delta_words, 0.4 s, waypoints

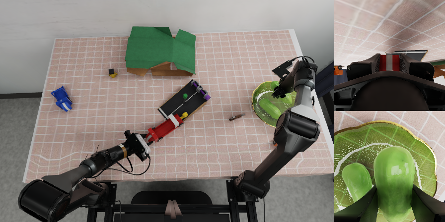R 509 831 418, 16 99 7, 84 -17 52, 40. L -100 856 207, 65 61 46, -57 0 82, 32. Camera 915, -2 93 37, 100 2 0

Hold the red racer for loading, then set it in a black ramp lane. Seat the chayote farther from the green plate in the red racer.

R left 106 up 15 near 6 tipaway 1 ccw 20 tipleft 8 close 40 L right 116 up 7 near 5 tipaway 1 cw 19 tipright 2 close 32
